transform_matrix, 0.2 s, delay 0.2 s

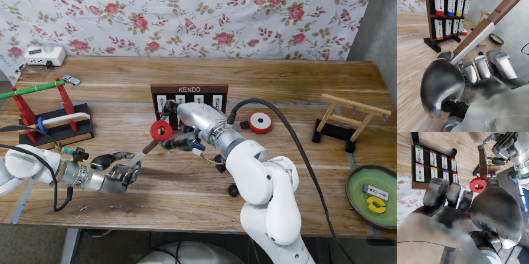R 435 47 304, 16 80 -57, -98 6 -18, 48, tips 27 -131 248, 26 -192 248, 29 -143 144, 51 -138 138, 63 -148 117. L 470 151 118, 78 -62 -13, -60 -65 -47, 10, tips -39 159 225, -39 180 226, -14 157 133, 6 160 130, 24 168 117. Camera 32 -28 877, 57 0 -82, -1 -100 0
right matrix: 0.107 -0.982 0.157 0.435 -0.590 0.064 0.805 0.047 -0.800 -0.179 -0.573 0.304; gripper: 0.048; thumb: 0.027 -0.131 0.248; index: 0.026 -0.192 0.248; middle: 0.029 -0.143 0.144; ring: 0.051 -0.138 0.138; little: 0.063 -0.148 0.117
left matrix: -0.210 -0.596 0.775 0.470 -0.444 -0.648 -0.619 0.151 0.871 -0.474 -0.128 0.118; gripper: 0.010; thumb: -0.039 0.159 0.225; index: -0.039 0.180 0.226; middle: -0.014 0.157 0.133; ring: 0.006 0.160 0.130; little: 0.024 0.168 0.117

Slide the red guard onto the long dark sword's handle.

right matrix: 0.111 -0.983 0.148 0.427 -0.582 0.056 0.811 0.051 -0.805 -0.176 -0.566 0.296; gripper: 0.032; thumb: 0.027 -0.130 0.249
left matrix: -0.210 -0.596 0.775 0.470 -0.444 -0.648 -0.619 0.151 0.871 -0.474 -0.129 0.118; gripper: 0.000; thumb: -0.039 0.158 0.226
